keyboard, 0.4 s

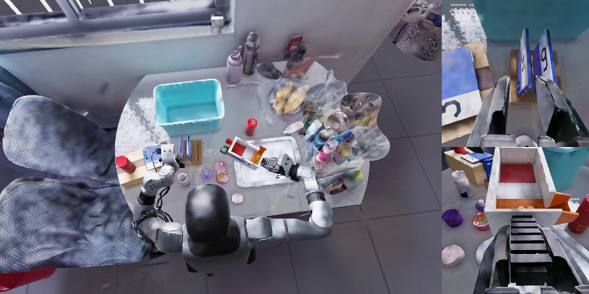R 172 901 297, -84 35 41, 44 1 90, 22. L -194 932 346, 5 63 78, 100 -9 0, 25. Camera 1068, -1 93 37, 100 1 0

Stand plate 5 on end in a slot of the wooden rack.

R> x22 L> a15 r25 s28 i12 e8 l8
